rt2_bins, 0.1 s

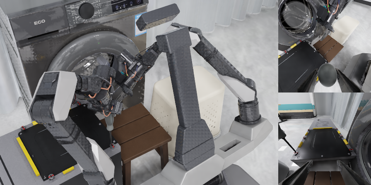R 341 88 487, 4 77 -63, 100 -5 0, 50. L 190 186 581, 29 -30 -91, -73 -68 0, 32. Camera -581 575 1467, 61 -42 -67, -56 -83 0

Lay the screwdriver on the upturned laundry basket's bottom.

0 128 128 128 128 128 128 112 130 133 134 129 128 149 255
